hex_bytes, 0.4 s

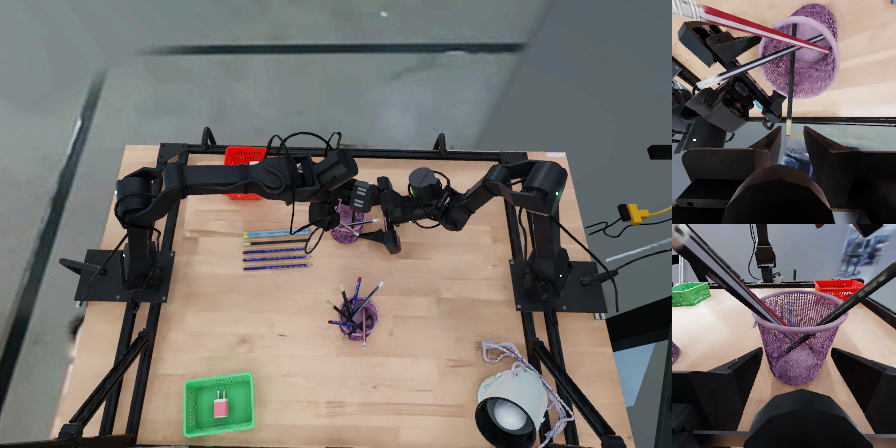R 74 985 442, -93 35 -7, -7 3 100, 76. L 42 882 479, 49 77 41, -84 30 44, 24. Camera 1036, 1 92 40, 100 -2 0

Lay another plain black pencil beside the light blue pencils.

8008008008008008008B080B7D9A118C587D903AF2
